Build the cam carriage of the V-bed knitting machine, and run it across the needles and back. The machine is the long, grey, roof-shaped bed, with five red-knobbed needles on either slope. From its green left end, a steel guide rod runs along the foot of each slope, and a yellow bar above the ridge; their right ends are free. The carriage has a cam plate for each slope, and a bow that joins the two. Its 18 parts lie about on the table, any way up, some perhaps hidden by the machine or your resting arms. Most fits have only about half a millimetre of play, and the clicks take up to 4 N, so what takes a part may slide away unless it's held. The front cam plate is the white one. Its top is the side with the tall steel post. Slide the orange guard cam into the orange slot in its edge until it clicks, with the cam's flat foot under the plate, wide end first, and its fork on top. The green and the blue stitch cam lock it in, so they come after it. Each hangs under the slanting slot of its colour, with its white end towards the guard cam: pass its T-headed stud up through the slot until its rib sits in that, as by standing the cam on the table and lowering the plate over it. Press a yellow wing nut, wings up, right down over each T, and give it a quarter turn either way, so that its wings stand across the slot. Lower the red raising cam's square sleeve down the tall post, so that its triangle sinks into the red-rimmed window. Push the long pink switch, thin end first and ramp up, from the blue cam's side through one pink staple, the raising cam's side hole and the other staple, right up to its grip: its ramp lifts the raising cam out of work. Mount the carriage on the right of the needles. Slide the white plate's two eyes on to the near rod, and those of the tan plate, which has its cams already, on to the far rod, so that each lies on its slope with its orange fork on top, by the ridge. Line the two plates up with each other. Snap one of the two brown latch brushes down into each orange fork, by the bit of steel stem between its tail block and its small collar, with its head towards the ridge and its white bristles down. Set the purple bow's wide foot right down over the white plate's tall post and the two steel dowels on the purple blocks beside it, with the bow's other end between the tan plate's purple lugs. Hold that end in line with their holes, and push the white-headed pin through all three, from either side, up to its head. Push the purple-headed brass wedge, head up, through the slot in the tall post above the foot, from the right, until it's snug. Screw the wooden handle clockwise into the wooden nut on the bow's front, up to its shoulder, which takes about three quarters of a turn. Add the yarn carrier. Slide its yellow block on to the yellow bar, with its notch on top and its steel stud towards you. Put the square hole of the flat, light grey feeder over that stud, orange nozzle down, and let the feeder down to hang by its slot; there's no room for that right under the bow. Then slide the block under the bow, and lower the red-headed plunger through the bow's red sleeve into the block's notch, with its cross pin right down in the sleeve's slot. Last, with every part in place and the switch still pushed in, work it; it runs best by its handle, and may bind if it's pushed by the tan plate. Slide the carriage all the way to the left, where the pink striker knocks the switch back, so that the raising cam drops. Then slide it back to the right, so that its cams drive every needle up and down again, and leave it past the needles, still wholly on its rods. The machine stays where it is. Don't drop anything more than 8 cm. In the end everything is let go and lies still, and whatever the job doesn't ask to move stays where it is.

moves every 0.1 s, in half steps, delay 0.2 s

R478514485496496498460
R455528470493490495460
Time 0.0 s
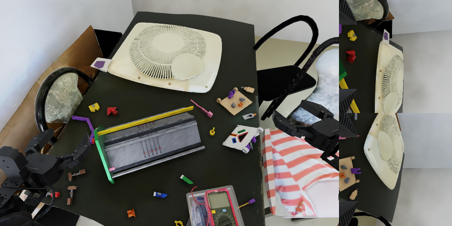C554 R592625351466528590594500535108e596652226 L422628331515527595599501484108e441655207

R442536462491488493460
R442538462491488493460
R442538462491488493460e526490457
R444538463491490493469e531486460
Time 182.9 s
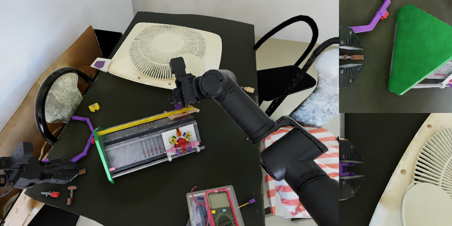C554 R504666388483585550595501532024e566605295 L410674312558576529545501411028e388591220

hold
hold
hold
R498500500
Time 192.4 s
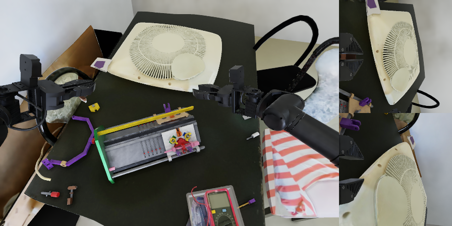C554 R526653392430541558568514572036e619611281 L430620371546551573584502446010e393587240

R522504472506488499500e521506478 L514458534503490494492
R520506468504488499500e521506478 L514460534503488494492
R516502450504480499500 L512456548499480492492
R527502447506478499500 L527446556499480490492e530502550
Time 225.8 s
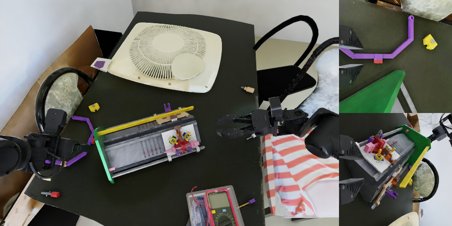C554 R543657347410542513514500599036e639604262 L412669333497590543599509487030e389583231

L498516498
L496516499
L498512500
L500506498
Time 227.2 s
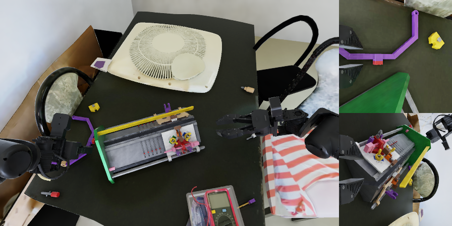C554 R543657347410542513514500599036e639604262 L412679336497590543599509487030e390585235

L498510504
L499512506
L499514504
L499514504
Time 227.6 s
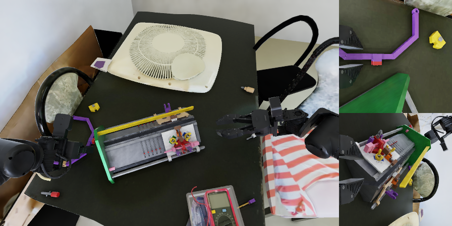C554 R543657347410542513514500599036e639604262 L411680337497590543599509487030e391585236

L500508502
hold
hold
hold
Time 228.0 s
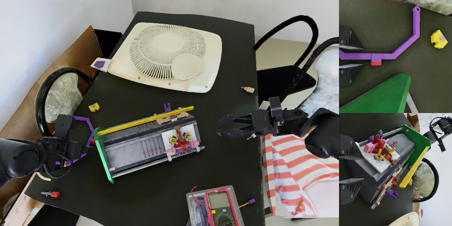C554 R543657347410542513514500599036e639604262 L411682337497590543599509487030e391586237

L500500502500500500471
L500500502500500500471
L500500500500500500479
L500500500500500500489
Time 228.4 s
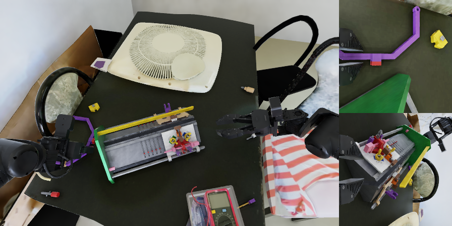C554 R543657347410542513514500599036e639604262 L411682337497590543599509487012e391586237

L500500500500500500489
L500500500500500500489
L500480500
L500460500
L506420503
L514392504
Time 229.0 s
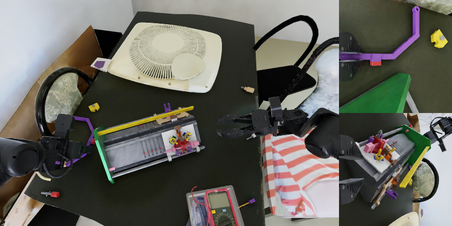C554 R543657347410542513514500599036e639604262 L412679337497591542599509487012e391584237

L523376509505498493490
L529376510506496485490
L533382508507494477490
L539384509508492471490
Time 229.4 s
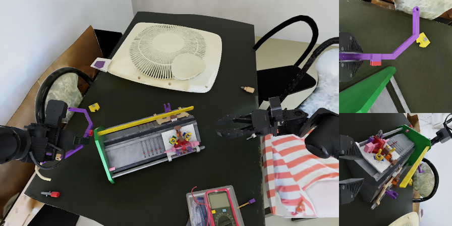C554 R543657347410542513514500599036e639604262 L418655337504590543599501489012e390580234

L548392506506490467490e496500485
L556396507507490463490e496504487
L566408506507490463490
L568416507507490463490
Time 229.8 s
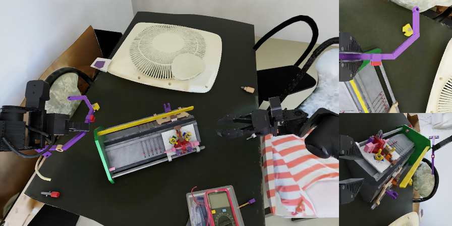C554 R543657347410542513514500599036e639604262 L430634338524585547597476495012e389578231

L576426506507492463490
L576434506507490463490
L574452503506492467490
L568466503505492472490
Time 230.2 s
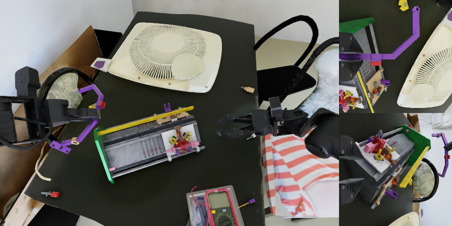C554 R543657347410542513514500599036e639604262 L444620339540575553588453499012e389579228

L559474499503494476490
L561478500503496474490
L564480502504494470490
L559486499503494476490
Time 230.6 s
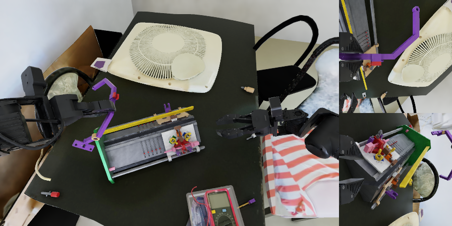C554 R543657347410542513514500599036e639604262 L458613340553562558576435502012e388580226

L561492498503494476490
L569492499504494470490
L559500497501496476490
L559506497501496476490
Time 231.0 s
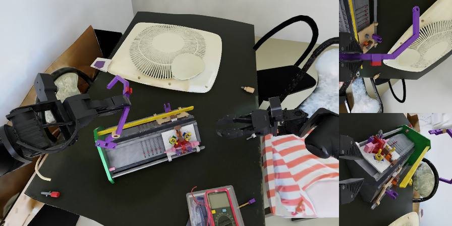C554 R543657347410542513514500599036e639604262 L470610341560551562563423503012e388582226

L568504501504494470490
L559510495501496476490e502524512
L557516495501496476490e506528519
L564512502504492468490
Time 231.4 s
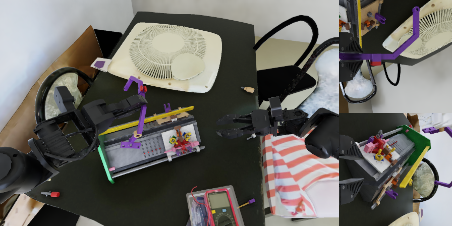C554 R543657347410542513514500599036e639604262 L481612341565539565549413504012e389585228

L555518495503496476490
L553526495503496476490
L556526503504492468490
L547528494499498478490
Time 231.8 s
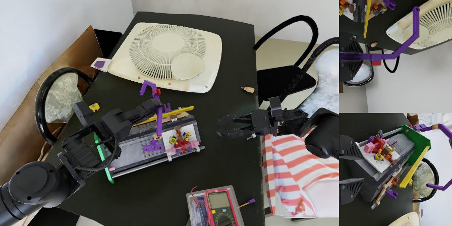C554 R543657347410542513514500599036e639604262 L491613343567523571530405502012e390590233

L541534495501498478490
L540532503506492470490
L537540495499496478490
L523536497499498490490
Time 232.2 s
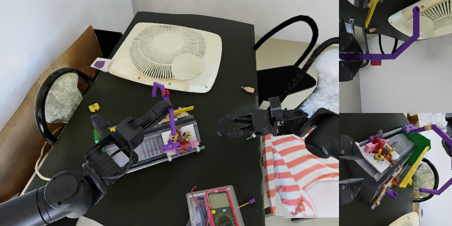C554 R543657347410542513514500599036e639604262 L502620342568507573509400500012e394597241

L514530504501498494490
L516534500501500494490e515534510
L512526502501498494490e513530506
L510520501
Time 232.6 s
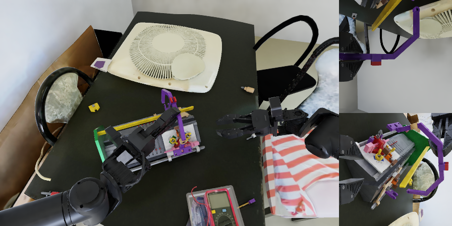C554 R543657347410542513514500599036e639604262 L505626342567503574504400500012e398603244

L510512501
L506512501501500496490
L506512501
L506514501
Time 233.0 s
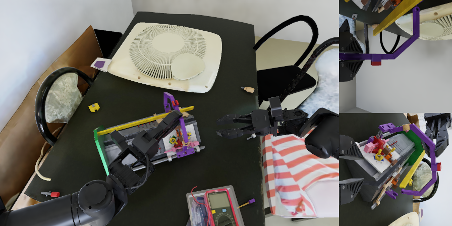C554 R543657347410542513514500599036e639604262 L506628342567501574502400500012e399607246

L508512501500500498490
L506506501
hold
hold
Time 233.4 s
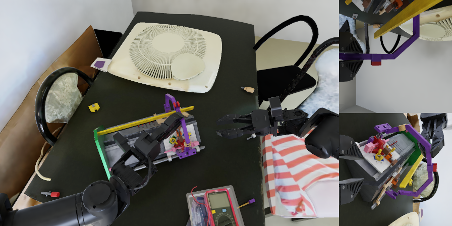C554 R543657347410542513514500599036e639604262 L508631342567501574501400501012e400608246

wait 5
L500502502
L501506504502502502490
L501508504
L501510504
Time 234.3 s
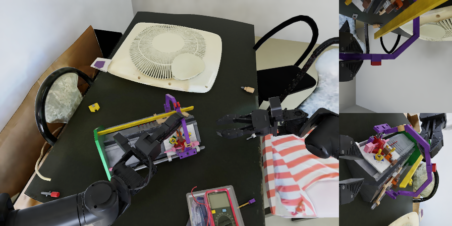C554 R543657347410542513514500599036e639604262 L507632343567501574501400500012e401608247

L499508506
L499510506
L499506504
hold
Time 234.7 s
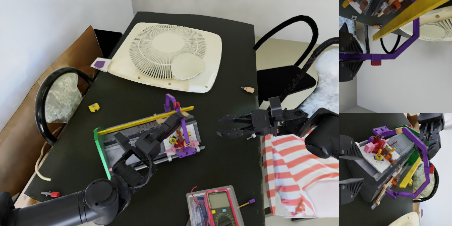C554 R543657347410542513514500599036e639604262 L507633344567501574502400499012e401609247

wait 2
L500502500
hold
L499506504
L499510508
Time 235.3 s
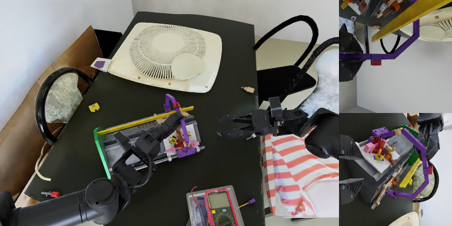C554 R543657347410542513514500599036e639604262 L507634345567501574502400499012e401609248

L497512510
L495512507500498498490
L493512507
L493512509
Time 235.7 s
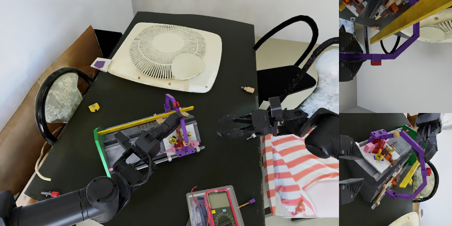C554 R543657347410542513514500599036e639604262 L507635346567500574501400499012e402609248

L495508505
L498504502
hold
hold
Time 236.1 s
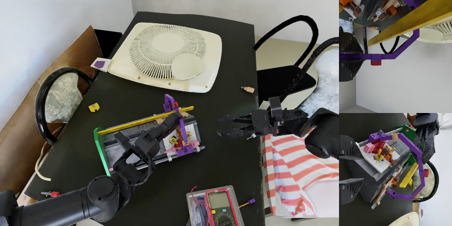C554 R543657347410542513514500599036e640604262 L506636347567500574500400499012e402610248

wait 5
R513508473501494492491
R525516447502488484491
R535520434501486480493
R523514459500492488500
R523514459500492488500
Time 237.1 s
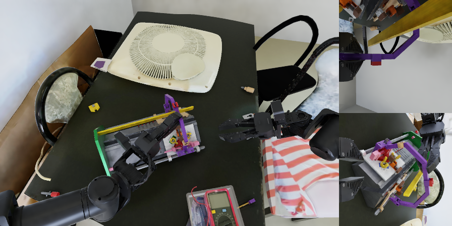C554 R547660338414550507507498600028e643600259 L506636347567500574500400499012e402610248

R529520443500486484500
R535520432501484480500
R523514459502492488500
R523512459502492488500
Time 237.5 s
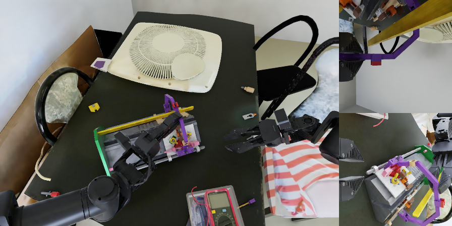C554 R552663328419559501498497600028e646595255 L506636347567500574500400499012e402610248

R529518443502488484500
R535520434501486480500
R522514456500492488500
R522512456500492488500
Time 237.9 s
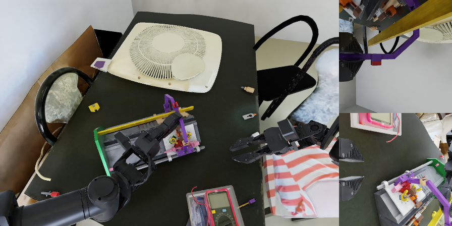C554 R557666318426567496490496599028e649589251 L506636347567500574500400499012e402610248

R529518443502488484500
R537520434501484480500
R524512457500490488500
R521512458502492488500
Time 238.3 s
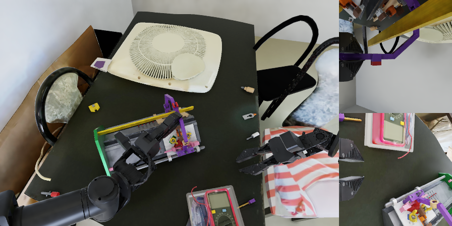C554 R562669307434574490482497598028e651584247 L506636347567500574500400499012e402610248

R529518445502488484500
R532518438500488482500
R524512457500492488500
R519510464499492490500
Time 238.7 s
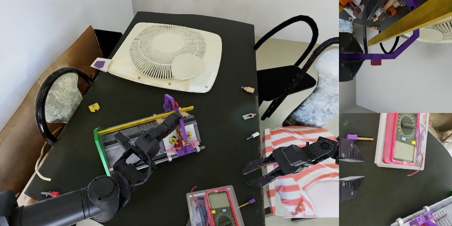C554 R567672299442580487475497597028e652580244 L506636347567500574500400499012e402610248

R518512466499492490500
R516510466499494492500
R516508472501496492500
R513506479501496494500
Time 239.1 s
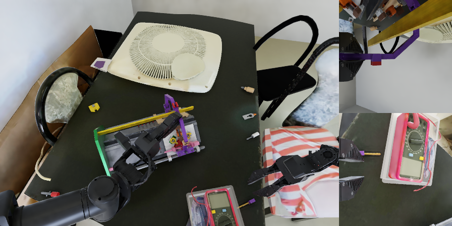C554 R570673292447584484470499595028e652577241 L506636347567500574500400499012e402610248

R510506483501496496500
R510506485501496496500
R508504483499498496500
R508504485499498496500
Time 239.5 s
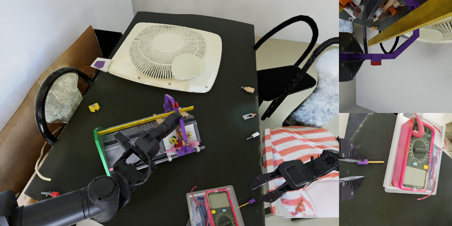C554 R572675289451585484467499594028e652574240 L506636347567500574500400499012e402610248

R508504485501498494500
R507504489e498486502
R503502494
hold
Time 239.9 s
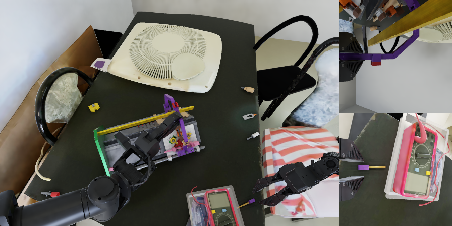C554 R573675286454587483466500594028e652573239 L506636347567500574500400499012e402610248

hold
hold
hold
R496510499500500502500
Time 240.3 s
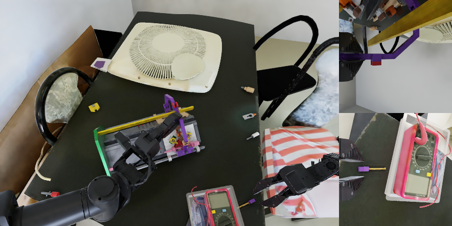C554 R573675286454587483466500594028e652573240 L506636347567500574500400499012e402610248

R490518497
R489520495
R491518495
R493516495
R495514495
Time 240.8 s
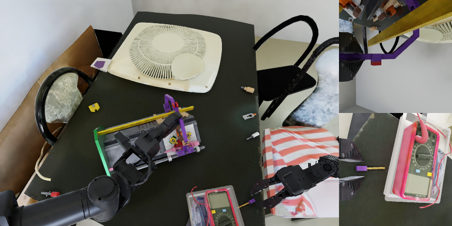C554 R571678286453586483466500594028e652575241 L506636347567500574500400499012e402610248

R495514495
R492514497
R492514497
R496510498
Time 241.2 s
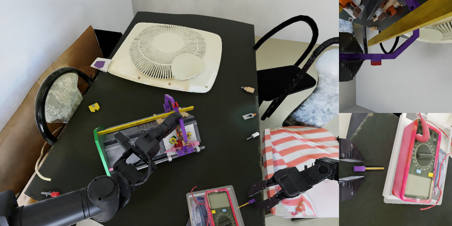C554 R570681285453587483466500594028e652576242 L506636347567500574500400499012e402610248

R500506498
hold
hold
hold
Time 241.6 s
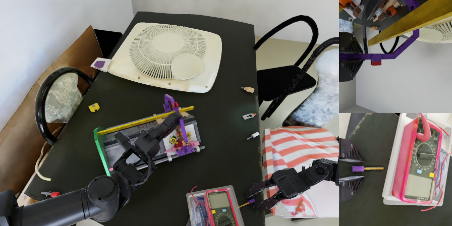C554 R570682285453587483466500594028e652578242 L506636347567500574500400499012e402610248

hold
R498500498498498500472
R498502498498498500472
R500500502500498500480
R502500502500500498491
R502500502500500498491
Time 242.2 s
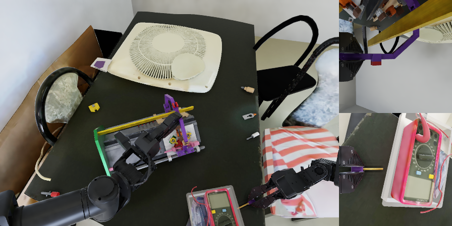C554 R569682284453586481465501594009e652578243 L506636347567500574500400499012e402610248

R502500502500500500491
hold
hold
hold
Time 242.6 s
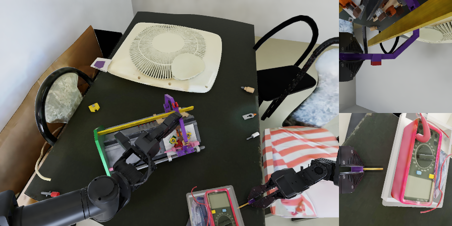C554 R569682284453586481465501594010e652578243 L506636347567500574500400499012e402610248

hold
R500482500
R500462500
R497426508
R492400513
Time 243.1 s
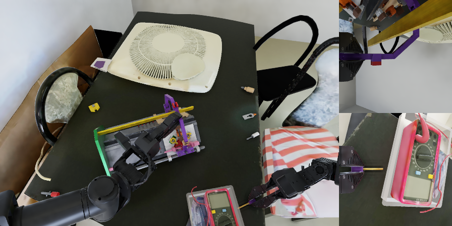C554 R569679284453586481465502594010e652576241 L506636347567500574500400499012e402610248

R487386521508500501491
R483386524514500502491
R478390529518500504491
R474392533520500504491
